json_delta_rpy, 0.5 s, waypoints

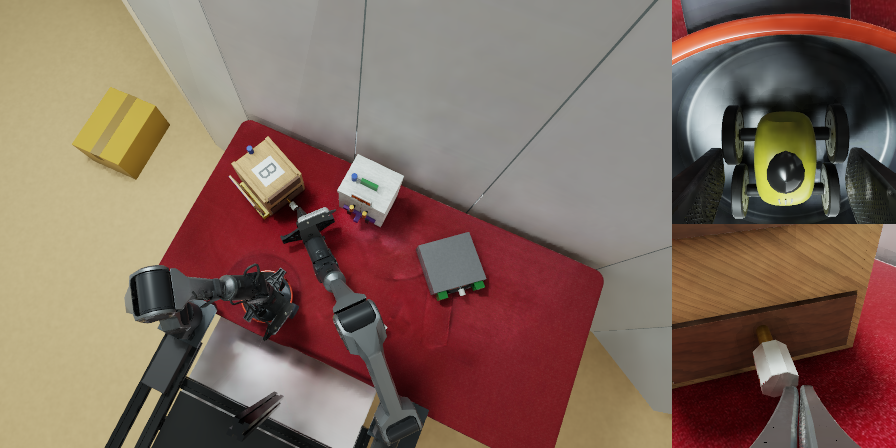R 406 170 34, 62 70 -37, 75 -66 1, 0. L 138 134 41, 1 -1 -100, -98 17 -1, 60. Camera 99 -110 1290, 24 13 -96, 42 -91 -1

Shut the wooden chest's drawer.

{"right": {"position": {"x": -2.9, "y": -4.8, "z": 3.1}, "rotation": {"roll": -0.1, "pitch": 0.5, "yaw": -0.1}}, "left": {"position": {"x": -1.4, "y": 2.2, "z": 6.3}, "rotation": {"roll": 0.9, "pitch": 0.7, "yaw": 0.0}, "grip": 0.72}}
